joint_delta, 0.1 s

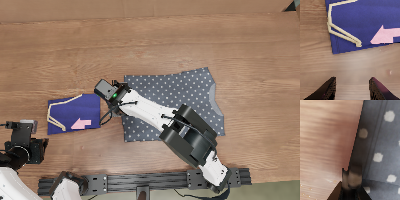R joints 51 124 89 -47 0 46, 287 92 23, 14 13 -98, 10 -99 -12, 12. L joints 56 54 46 -68 25 59, 154 353 148, 49 -6 -87, -11 -99 1, 39. Camera 68 -11 828, 30 -2 -95, -5 -100 0

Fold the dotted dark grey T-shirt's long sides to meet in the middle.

R500496499502500500488 L500500500500501500501
